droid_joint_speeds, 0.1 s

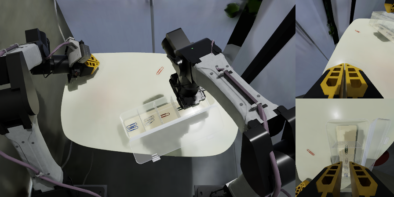R joints 26 99 73 -66 0 94, 271 -95 84, -2 -1 -100, -93 -38 2, 14. L joints 14 127 75 -37 65 87, 408 175 22, 23 -87 -43, -97 -26 1, 0. Camera 1 -2 853, 33 1 -94, 0 -100 -1

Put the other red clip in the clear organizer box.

[0.02, 0.54, 0.64, -0.13, 0.04, -0.38, 0.86, 0.00, 0.00, 0.00, 0.00, 0.00, 0.00, 1.00]
